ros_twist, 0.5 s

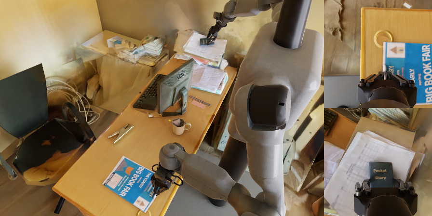R 456 -783 194, 42 -10 -90, 42 -86 29, 66. L 259 326 11, 12 25 -96, 99 -3 11, 9. Camera 34 668 1024, 34 -60 -72, -87 -49 0

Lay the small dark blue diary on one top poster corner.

right_twist: {linear: {x: -0.007, y: 0.008, z: 0.031}, angular: {x: 0.00, y: 0.00, z: 0.00}}
right_gripper: {position: 0.060}
left_twist: {linear: {x: -0.001, y: 0.000, z: 0.002}, angular: {x: 0.00, y: 0.01, z: 0.00}}
left_gripper: {position: 0.002}
